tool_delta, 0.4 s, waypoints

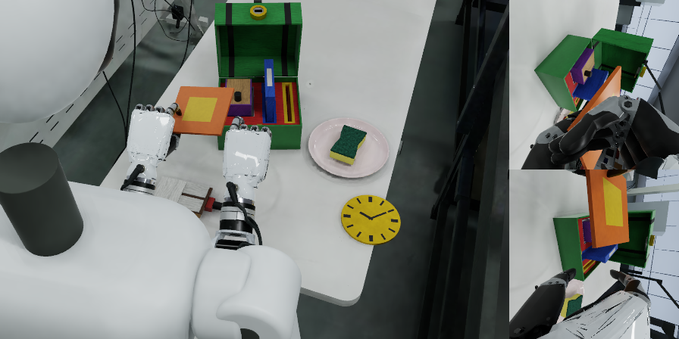R -28 748 697, 6 45 89, 5 -89 45, 46, tips 10 96 191, 9 169 202, -6 116 148, -24 121 145, -43 126 152. L -150 755 754, 54 32 78, 4 -93 36, 8, tips 36 113 186, 39 155 194, 43 120 148, 60 122 142, 74 130 132. Camera 938, 0 77 63, 100 0 0

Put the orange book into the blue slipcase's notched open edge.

R511505499495499499496t500500500i500500500 L496503499498501500492t500500500i500500500
